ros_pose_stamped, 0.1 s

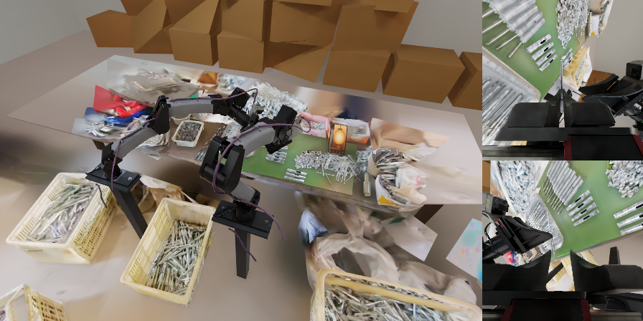R 273 -310 151, 68 17 -72, -43 -69 -58, 42. L 330 -259 117, 0 -85 -53, -23 -52 82, 3. Camera -500 -481 839, 66 25 -71, 35 -94 0
right_pose: {position: {x: 0.2730, y: -0.3101, z: 0.1508}, orientation: {x: -0.867, y: 0.326, z: -0.309, w: 0.217}}
right_gripper: {position: 0.0416}
left_pose: {position: {x: 0.3298, y: -0.2589, z: 0.1171}, orientation: {x: 0.870, y: -0.100, z: 0.057, w: 0.480}}
left_gripper: {position: 0.0033}

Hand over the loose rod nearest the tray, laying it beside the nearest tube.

right_pose: {position: {x: 0.2731, y: -0.3049, z: 0.1363}, orientation: {x: -0.873, y: 0.319, z: -0.293, w: 0.225}}
right_gripper: {position: 0.0426}
left_pose: {position: {x: 0.3109, y: -0.2773, z: 0.1057}, orientation: {x: 0.837, y: -0.121, z: 0.001, w: 0.533}}
left_gripper: {position: 0.0000}
